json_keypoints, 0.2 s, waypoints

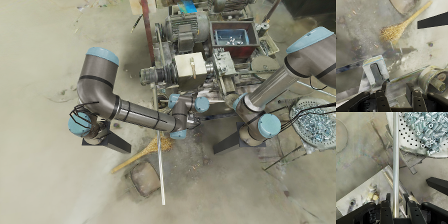R 390 -831 884, 0 0 -100, -90 44 0, 26. L 158 -78 811, 26 20 -94, 13 96 24, 41. Camera -237 12 1846, 34 2 -94, 1 -100 -2
{"right": {"points": [391.0, -831.2, 1004.1, 411.2, -841.1, 884.0, 369.7, -820.6, 884.2]}, "left": {"points": [125.9, -101.9, 923.8, 161.5, -48.9, 817.8, 153.6, -107.3, 803.3]}}

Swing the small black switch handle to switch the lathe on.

{"right": {"points": [391.0, -831.2, 1004.2, 411.1, -841.0, 884.1, 369.9, -820.7, 884.3]}, "left": {"points": [102.2, -151.5, 828.1, 152.1, -95.0, 730.0, 139.7, -150.7, 710.2]}}
